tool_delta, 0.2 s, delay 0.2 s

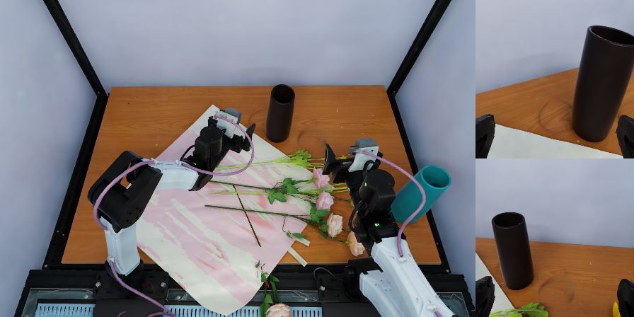R 270 710 476, -10 8 99, 99 2 10, 88. L -9 779 619, 47 15 87, 88 -1 -47, 88. Camera 959, -1 85 53, 100 2 0

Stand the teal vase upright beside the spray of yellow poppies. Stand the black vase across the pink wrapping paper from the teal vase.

R474596395449476508501 L517558544479503505500
